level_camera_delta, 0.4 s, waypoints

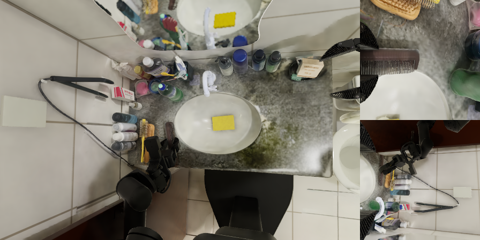R 185 621 134, -96 18 -22, -22 0 98, 84. L -329 940 -43, -8 87 49, 99 1 15, 38. Camera 982, -29 95 5, 96 29 0

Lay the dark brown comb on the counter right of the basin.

R500500500500500500499 L605460528503503491484
